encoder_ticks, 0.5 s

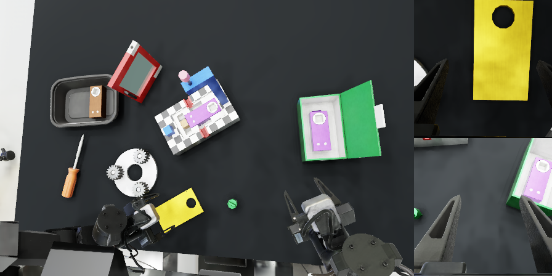R joints 15 46 -21 -14 6 -12, 261 -258 176, 74 35 -58, 43 -90 0, 55. L joints -62 90 -22 -30 18 14, 184 75 51, 29 -49 -82, -86 -51 0, 84. Camera 299 -196 730, 11 22 -97, 2 -97 -22
2216,2568,1807,1892,2111,1909,55,1343,3077,1798,1708,2257,2207,84

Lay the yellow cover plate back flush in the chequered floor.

2216,2568,1807,1892,2111,1909,56,1337,3140,1825,1619,2252,2207,84
